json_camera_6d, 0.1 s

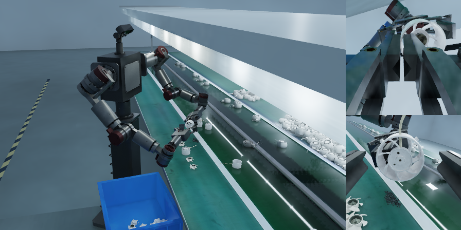R 100 65 1885, 34 -33 88, 92 -8 -39, 73. L 92 59 1931, -34 33 -88, 86 -27 -44, 3. Camera 871, 0 -94 -34
{"right": {"position": [0.100, 0.065, 1.885], "rotation": [-0.199, -0.942, -0.270, 0.917, -0.082, -0.390], "gripper": 0.073}, "left": {"position": [0.092, 0.059, 1.931], "rotation": [0.384, 0.903, 0.195, 0.858, -0.270, -0.437], "gripper": 0.003}}

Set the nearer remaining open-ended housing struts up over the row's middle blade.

{"right": {"position": [0.101, 0.063, 1.890], "rotation": [-0.199, -0.942, -0.270, 0.919, -0.084, -0.386], "gripper": 0.073}, "left": {"position": [0.092, 0.059, 1.931], "rotation": [0.383, 0.903, 0.196, 0.859, -0.269, -0.436], "gripper": 0.000}}
